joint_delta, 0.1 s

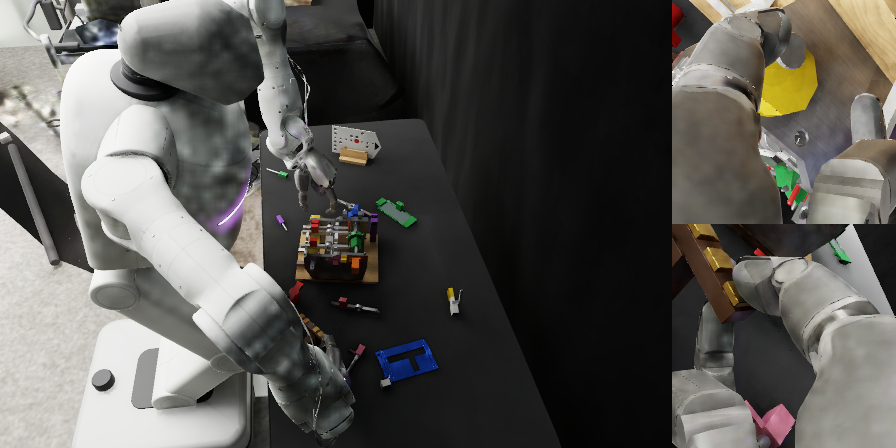R joints 104 -51 -79 77 16 38 7, 306 -253 70, -13 99 0, -1 0 100, 10, tips -41 -86 193, -40 -102 193, -24 -78 97, -5 -82 91, 16 -87 80. L joints 100 -45 -60 106 -73 -36 -8, 321 145 82, -13 -39 -91, 99 -13 -9, 47, tips -50 67 199, -48 123 199, -25 77 99, -5 79 94, 14 83 85. Camera 259 -829 1058, 8 68 -73, 99 -12 0

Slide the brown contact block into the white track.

R527490489522498494489490 L500500500500500500500503t500500500i500500500
